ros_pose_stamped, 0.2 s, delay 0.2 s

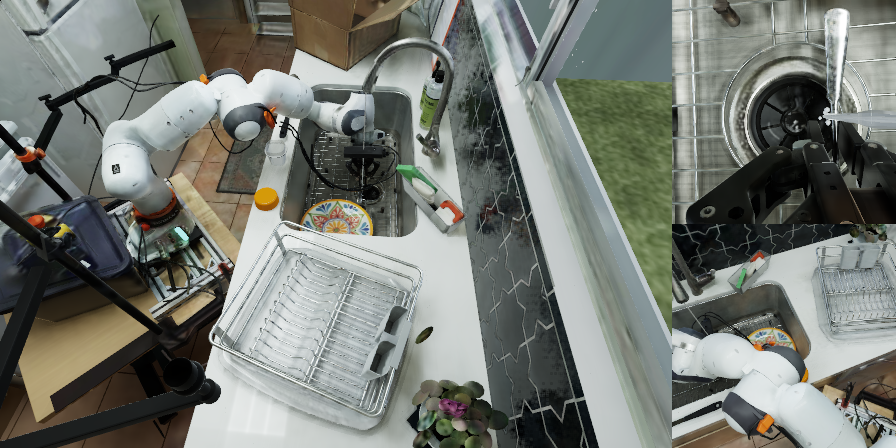R 239 669 -202, 31 -21 -93, -74 -67 -9, 20. Camera 889 0 849, -44 36 -82, 64 77 -1
pose: {position: {x: 0.2386, y: 0.6687, z: -0.2018}, orientation: {x: 0.894, y: -0.406, z: 0.188, w: 0.032}}
gripper: {position: 0.0199}

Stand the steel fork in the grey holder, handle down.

pose: {position: {x: 0.2369, y: 0.6649, z: -0.2051}, orientation: {x: 0.894, y: -0.406, z: 0.184, w: 0.045}}
gripper: {position: 0.0203}
